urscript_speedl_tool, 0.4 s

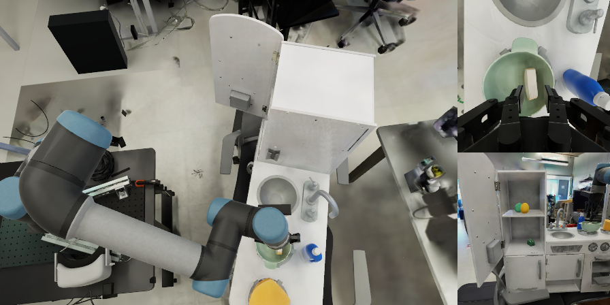R 157 923 113, 22 97 -1, 97 -22 -4, 29. Camera 1133, 0 91 41, 100 0 0

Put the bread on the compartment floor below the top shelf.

speedl(in_tool([0.001, 0.001, -0.001, 0.01, 0.00, 0.00]), a=5)
rq_move(168)
